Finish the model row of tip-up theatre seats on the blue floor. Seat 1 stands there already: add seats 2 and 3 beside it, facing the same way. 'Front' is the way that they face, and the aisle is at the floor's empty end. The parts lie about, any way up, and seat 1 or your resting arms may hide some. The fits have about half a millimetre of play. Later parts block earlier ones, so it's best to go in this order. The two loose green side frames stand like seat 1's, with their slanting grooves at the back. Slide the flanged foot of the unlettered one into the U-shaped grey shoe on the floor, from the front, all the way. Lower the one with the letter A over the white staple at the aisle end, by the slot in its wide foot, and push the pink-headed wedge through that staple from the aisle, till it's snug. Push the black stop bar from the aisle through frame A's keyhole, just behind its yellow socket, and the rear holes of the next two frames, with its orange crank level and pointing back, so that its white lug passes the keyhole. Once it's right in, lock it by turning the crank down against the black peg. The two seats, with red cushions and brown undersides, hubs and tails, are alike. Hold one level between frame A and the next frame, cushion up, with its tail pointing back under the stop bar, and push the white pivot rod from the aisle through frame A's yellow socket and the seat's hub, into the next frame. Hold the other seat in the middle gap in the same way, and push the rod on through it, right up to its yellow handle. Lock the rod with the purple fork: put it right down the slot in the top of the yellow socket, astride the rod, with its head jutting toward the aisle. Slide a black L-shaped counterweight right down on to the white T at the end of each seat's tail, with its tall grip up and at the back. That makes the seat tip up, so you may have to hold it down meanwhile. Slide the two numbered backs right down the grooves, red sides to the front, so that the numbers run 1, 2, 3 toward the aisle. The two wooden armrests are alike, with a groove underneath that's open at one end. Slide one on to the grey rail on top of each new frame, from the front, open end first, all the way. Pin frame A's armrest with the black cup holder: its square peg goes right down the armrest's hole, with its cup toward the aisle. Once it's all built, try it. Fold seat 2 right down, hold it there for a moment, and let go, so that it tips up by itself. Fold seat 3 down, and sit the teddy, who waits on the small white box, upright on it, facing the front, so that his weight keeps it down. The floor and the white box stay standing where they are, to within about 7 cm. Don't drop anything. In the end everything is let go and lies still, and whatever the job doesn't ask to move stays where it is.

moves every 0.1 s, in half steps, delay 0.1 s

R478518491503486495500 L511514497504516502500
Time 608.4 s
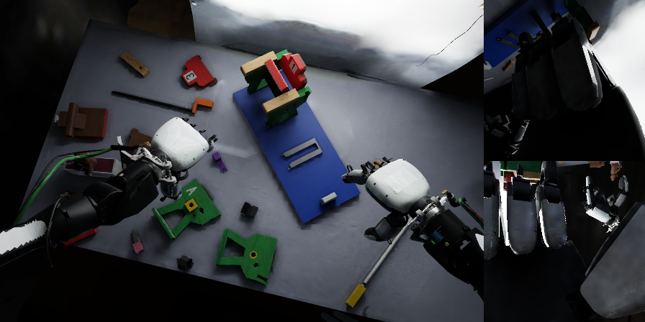C576 R562701279430568478532503405094 L473707300544584469558500581094

R455536479506474489500 L522526493507530504500
R437546470506466489500 L518536491508536506500
R428546465506464489500 L517536493507538504500
R431548464507466490500 L511532497508538502495
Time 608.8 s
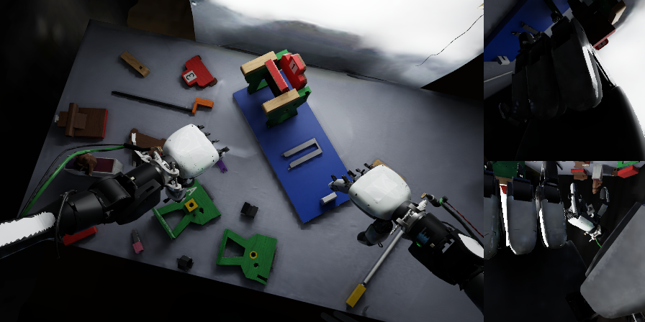C576 R557708276441576472547504412094 L478712298536586464574498568094

R433548461506468492500 L506528497508536502495
R450532470502478496500 L501518503506520501500
R452532471502478496495 L501516503504520500500
R449540467508474493495 L502518496503530499500
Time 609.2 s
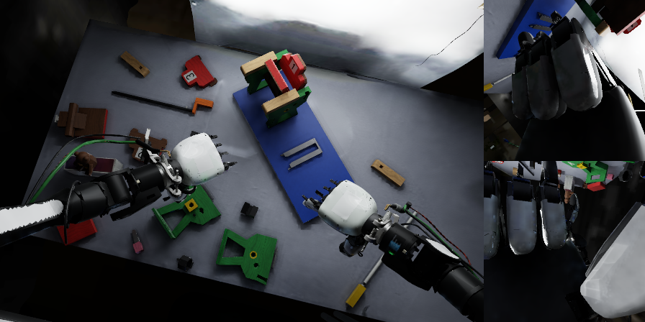C576 R547716271452581466563505422094 L479716297527588460586496551092

R458532469505480496500 L500514500504522500500
R451532464504480497500 L498514504504522500500
R450538463508476493500 L499516497503530499500
R456534464502480496500 L497514501502522501500
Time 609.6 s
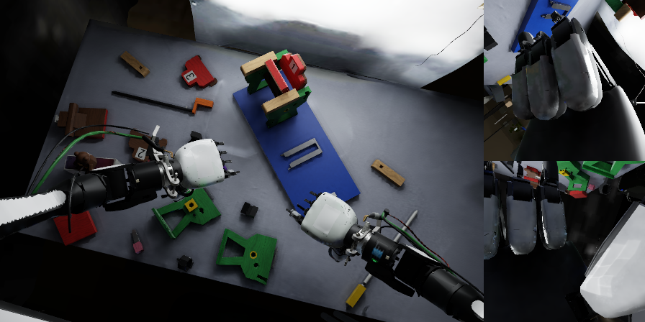C576 R541722267462587467573506432091 L480719296519588457594495534092

R451534459504478497500 L496512503502522501495
R454538463510476494500 L498512499503528499495
R458534463505480496500 L499508502503524499500
R469516473499490502500 L497510501501526498500
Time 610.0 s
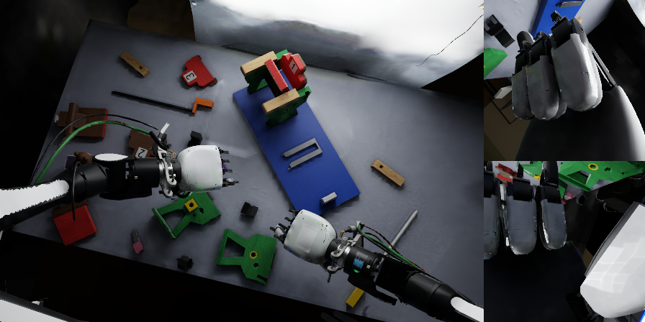C576 R534730261472590468583505444091 L479722295511589455599496516089

R486504488 L496512498501534498500
R494500495 L496514498501538498495
R496498498 L497514501501538498495
R496498498 L496514500500538500495
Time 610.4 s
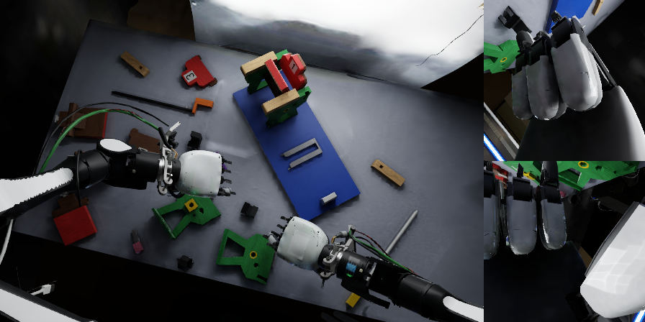C576 R532731259473590466584505446091 L478725293500589454600496492087

L496512498500538500500
L498510499500538500500
L498512499500538500500
L498512499500538500500
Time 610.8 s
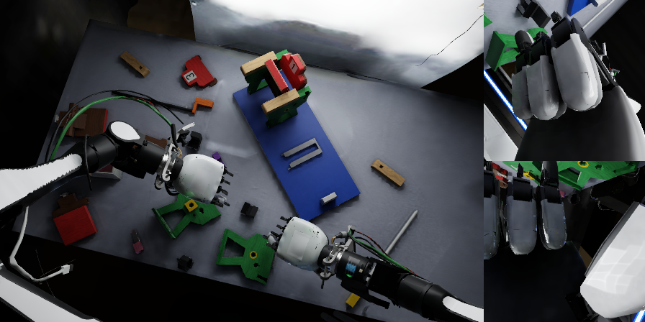C576 R531731259472590466584506446091 L477728292486588456594498466084

L497510496497538501500
L497510496497538501500
L499510497499538502500
L500508496498538504500
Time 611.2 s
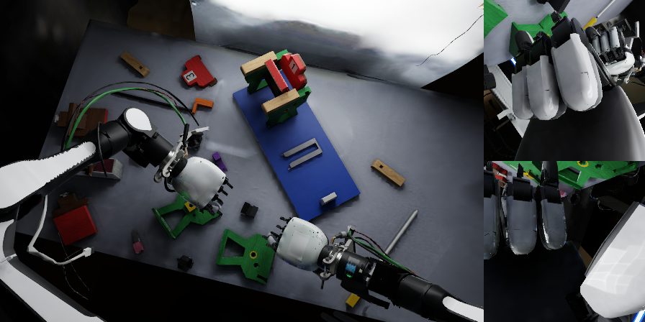C576 R531731259472590466584506446091 L476730291473588461581499442084

L502508496496538503500
L501506498496538503500
L499508497496538503500
L503504499497522501500
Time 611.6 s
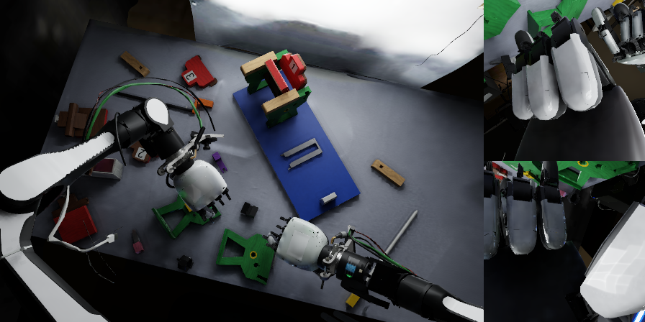C576 R531731259472590466584506446091 L475732290460586469563501422084

L503500499498508499500
hold
hold
hold
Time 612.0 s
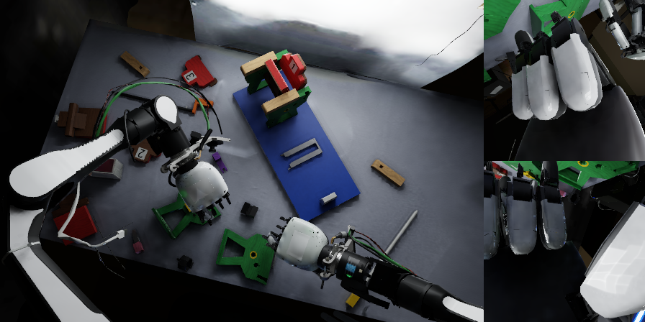C576 R531731259472590466584506446091 L476732290458586470557500418084

hold
R472506492
R444512487
R419514474
R415512469495494504500
R440508476495496504500
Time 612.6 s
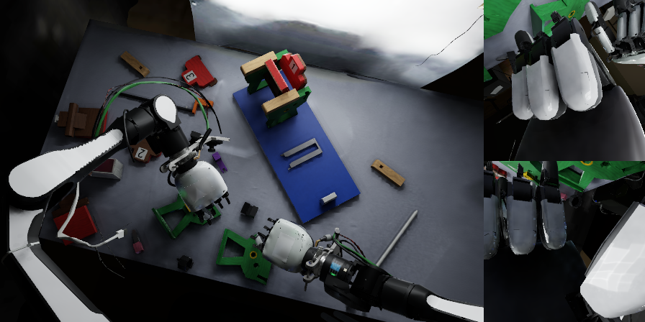C576 R523733258473591468583505445091 L475732290458586470557500418084

R450510479496496503500
R458514485
R459514483
R466512487
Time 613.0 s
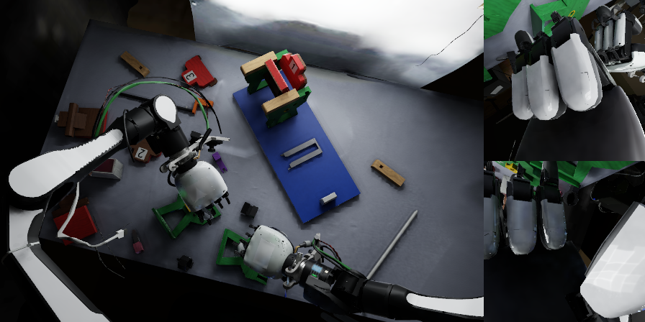C576 R514735255473591467584505446091 L475732290458586471557500418084

R481516493
R491520495
R499520497
R498518499
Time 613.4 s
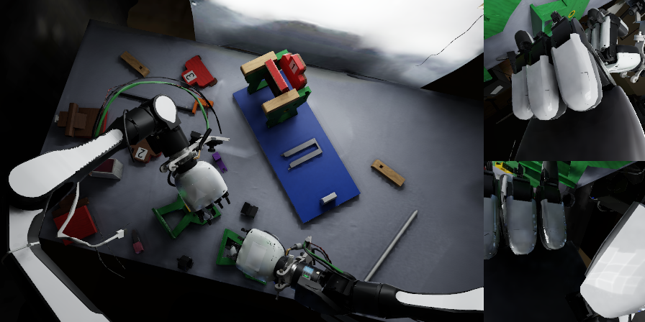C576 R511738254473590466585505447091 L475732290458586471557500418084

R498518499
R498512499
R498510499498502499494
R500512500500502500494
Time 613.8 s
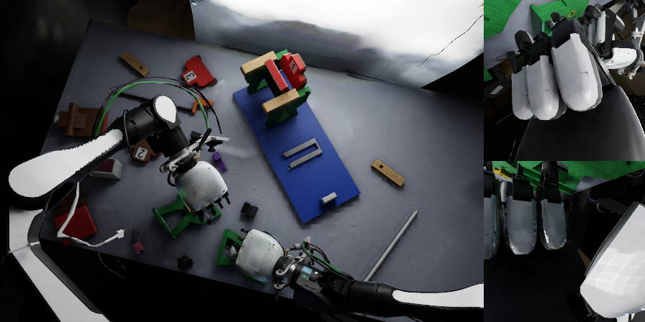C576 R511740254473590466585505447091 L475732290458586471557500418084

R499510497499500502460
R501506498498500499460
R499502502500500500460
R497502501500498500460
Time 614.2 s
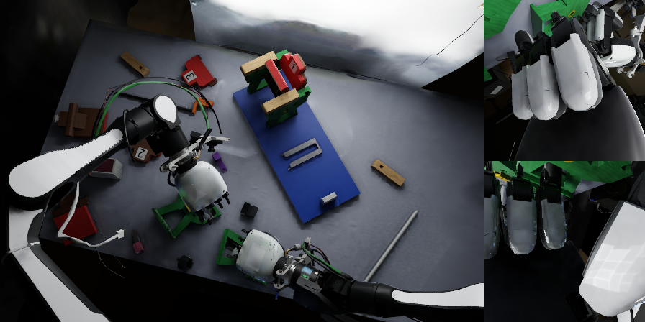C576 R511741253473590465584505446074 L475732290458586471557500418084

R499504502500500500460
R499504502500500500460
hold
hold
hold
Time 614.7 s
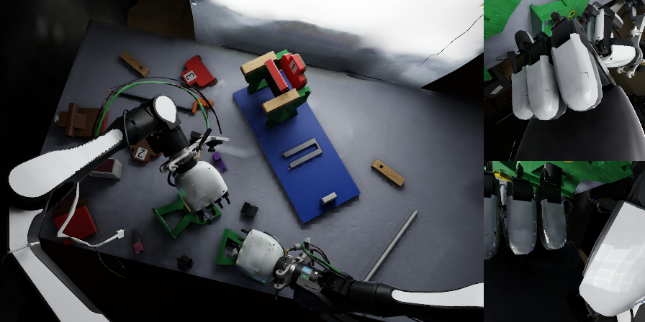C576 R511741253473590465584505446074 L475732290458586471557500418084

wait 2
R499474502 L493460487506490489500
R497448501 L487420477512482477500
R497448494491504504490 L477408470512480477500
R495462488482508509490 L474418471512480481500
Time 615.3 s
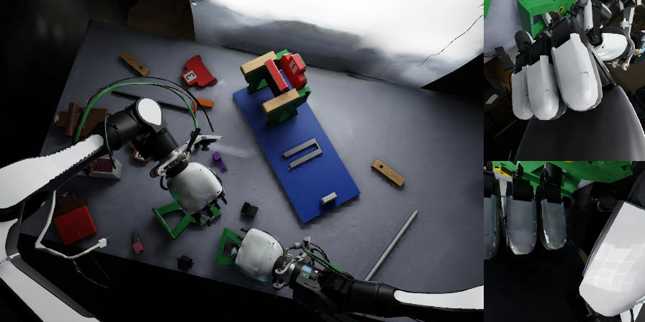C576 R510736253472589463584504446074 L475723288469591472563497422084

R498476486480508508490 L482430473510484485500
R499484488481510506490 L486432470510484485500
R498488490478510507490 L487432469511482483500
R497492489478510507490 L485434468510482485500
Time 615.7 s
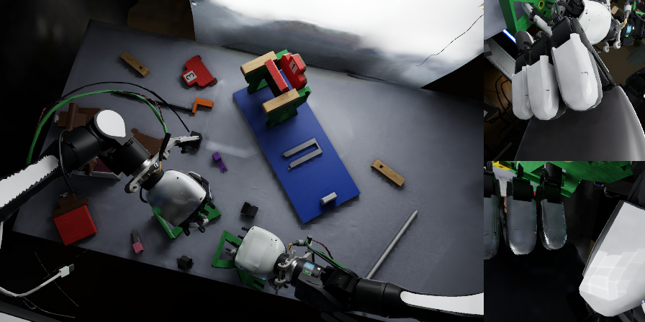C576 R509732250465580452580499440074 L472709283484596476571495430084

R497492489477512506490 L489462478506490492500
R494490486470514509490 L494486490
R494488486468514510490
R496488487469516508490
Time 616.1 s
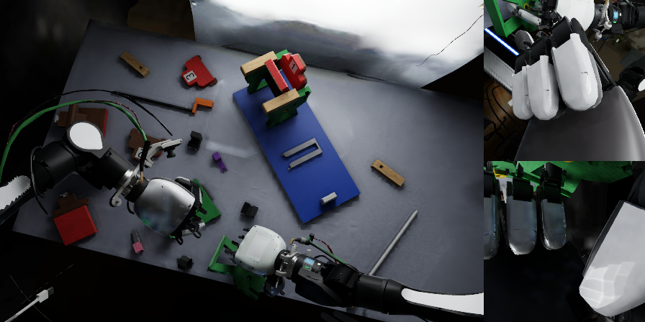C576 R507731246455566440575491434074 L470702280491597480575493434084

R497486489469516508490
R495484488469516508490
R495486493469516507490
R491484491469516508490
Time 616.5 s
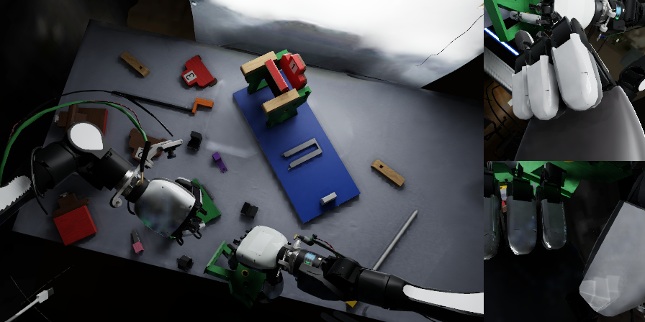C576 R505728242444547432568479430074 L470702280491597480575493434084

R493484492469516508490
R493484492467516508490
R497486494468518506490
R497486496468518506490
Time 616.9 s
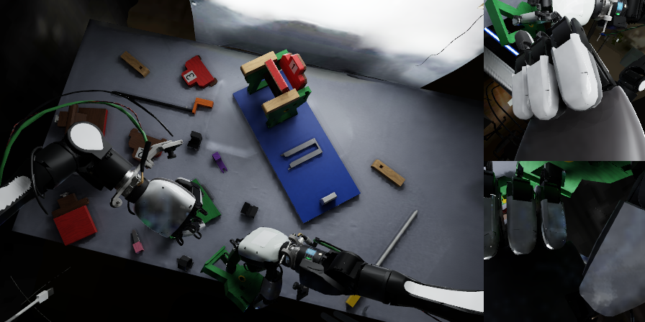C576 R503725240434526430561466429074 L470702280491597479575493434084

R498486495468520506490
R500488496469520504490
R501488498468522506490
R503490499469522507490
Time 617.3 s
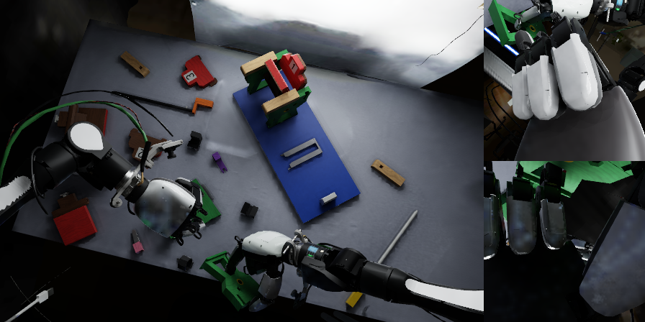C576 R502722239423507436553451431074 L470702280491597479575493434084

R505490507470522505490
R505490512470522505490
R504488522472524506490
R503486529472526506490
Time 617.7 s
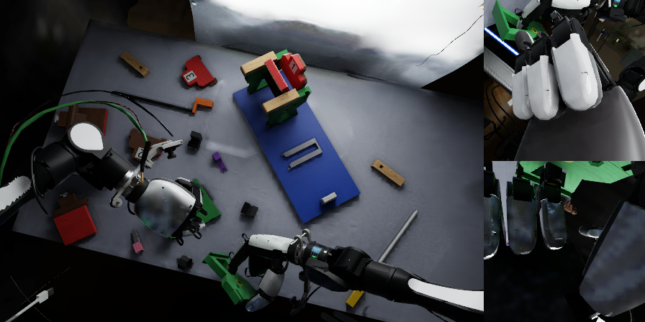C576 R501720239414490450545438435074 L470702280491597479575493434084

R502486535473526504490
R500484538473526504490
R498482544473528504490
R498482548475528505490
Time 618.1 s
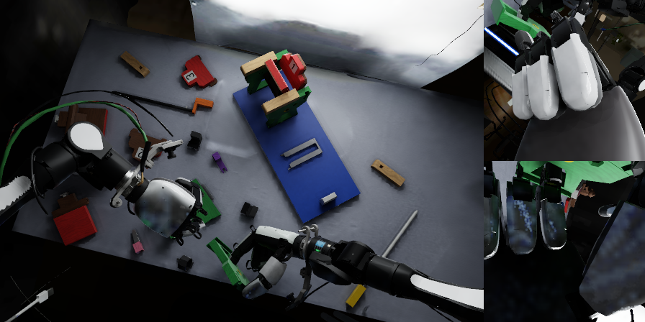C576 R501717245407479470535427442074 L470702280491597479575493434084

R496482552476528503490
R496482552476530503490
R494482551478530504490
R495484549478530502490
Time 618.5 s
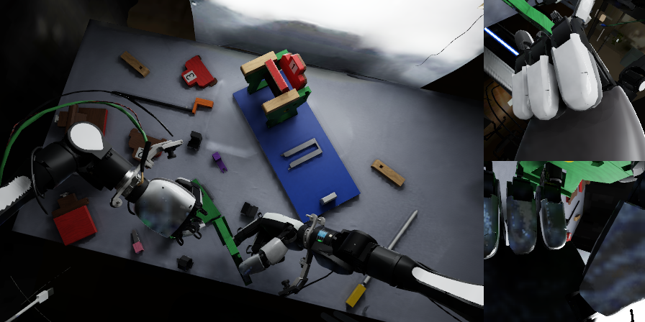C576 R500714256404472495526417451074 L470702280491597479575493434084

R495484549478530502490
R495484549479530505490
R496484547478530507490
R498484548478528507490
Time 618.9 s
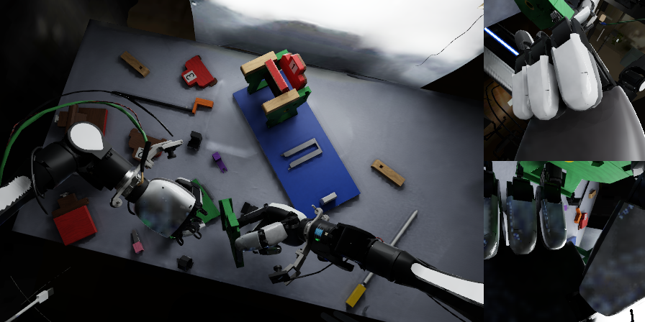C576 R500712266407471522518410461074 L470702280491597479575493434084

R500486547479530505490
R502488548479532505490
R507490544479530505490
R507490544478530507490
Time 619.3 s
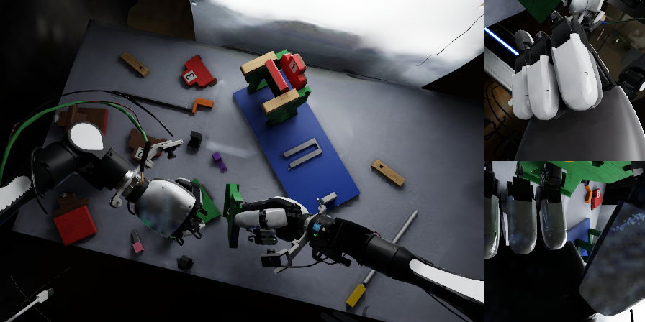C576 R500710276416474547514405472074 L470702280491597479575493434084

R508490545480530508490
R511492544481530506490
R515494541481532506490
R517496541481532506490
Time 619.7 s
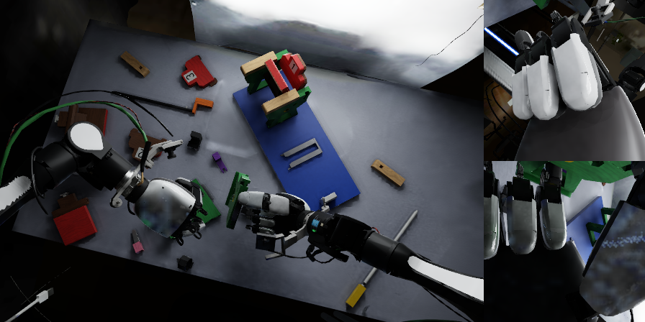C576 R502709284430479568514402484074 L470702280491597479575493434084

R519496537481530506490
R521496538481532506490
R525498538483532507490
R527498534483532507490
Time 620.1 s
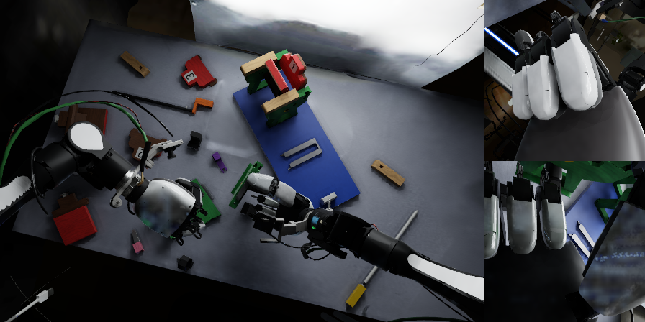C576 R507709292449488585515401496074 L470702280491597479575493434084

R532500534481532506490
R532500534484532505490
R536502535484534505490
R535504532484532505490
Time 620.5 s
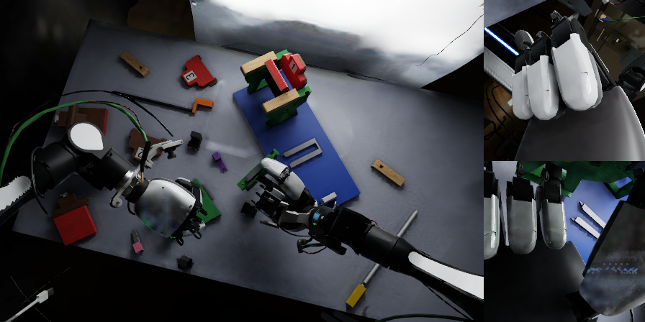C576 R513710299472500596520402505074 L470702280491597479575493434084

R519500519491518504490
R516498517494516503490
R522498518491520504490
R520498517492520503490
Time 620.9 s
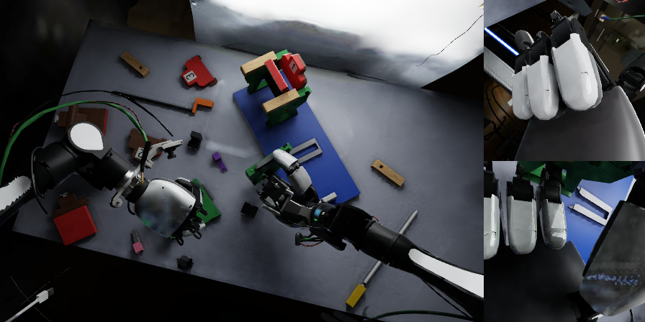C576 R518712303488508599524403511074 L470702280491597479575493434084

R513498514495512502490
R505502507
R502506505
R503510504502502501490
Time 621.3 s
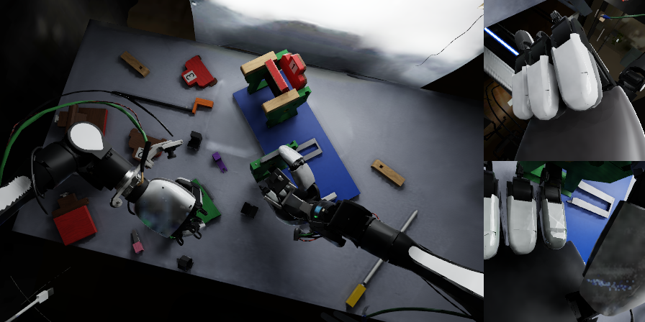C576 R521713305495512599525404513074 L470702280491597479575493434084

R503512504
R503512504499502502490
R503510504
R501504503
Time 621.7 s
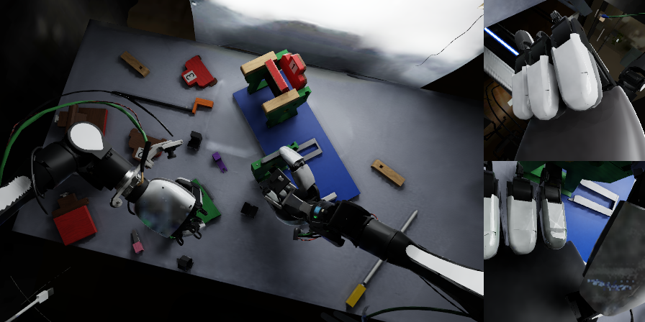C576 R521716305496513599525404514074 L470702280491597479575493434084

hold
R499496502
R501494503
R501494503
R501496503
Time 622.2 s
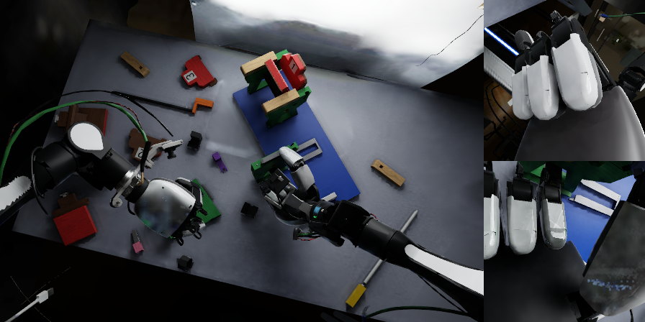C576 R521717305496513599526404514074 L470702280491597479575493434084

R501496503
hold
hold
hold
